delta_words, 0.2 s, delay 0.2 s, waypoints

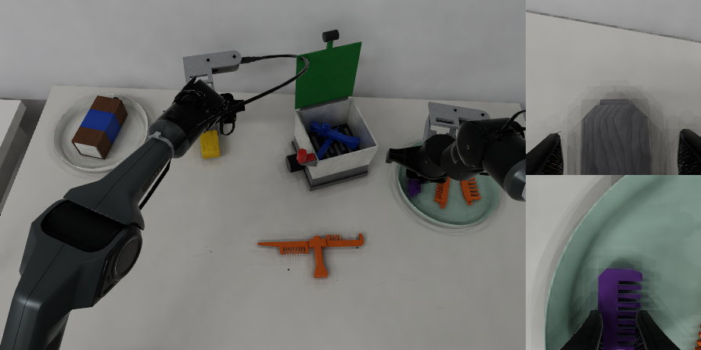R 285 668 389, 1 98 20, 98 3 -19, 20. L -111 648 520, -9 82 57, 99 -1 17, 63. Camera 688, 0 86 51, 100 0 0

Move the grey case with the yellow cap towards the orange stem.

R right 6 away 3 tipaway 1 tipright 2 close 20 L left 1 down 22 near 2 tipnear 1 close 1
